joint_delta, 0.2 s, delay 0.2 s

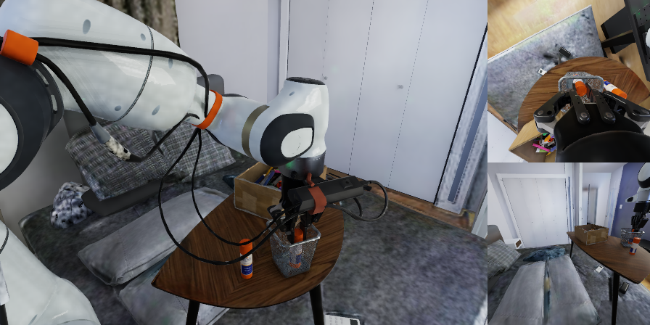R joints -14 -15 1 -136 1 122 -69, 452 -106 106, 0 -1 -100, -83 56 0, 28. Camera -59 -337 570, 72 52 -45, 58 -82 -2

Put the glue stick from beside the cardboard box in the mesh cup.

R501506501486501521499473
